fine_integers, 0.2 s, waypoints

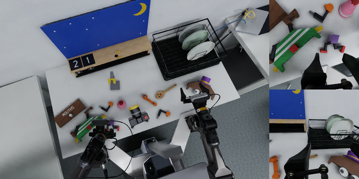R 181 -311 178, 96 -9 -25, -8 -100 6, 102. L 116 225 81, 30 -12 -95, -34 -94 1, 64. Camera 23 72 1080, 26 -8 -96, -32 -95 0
18126,-31054,17829,24073,-395,18671,10230,11648,22481,8080,29942,-5167,4914,6397

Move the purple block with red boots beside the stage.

18128,-31058,17840,24067,-392,18671,10229,10466,23106,7204,30152,-5190,4211,6496
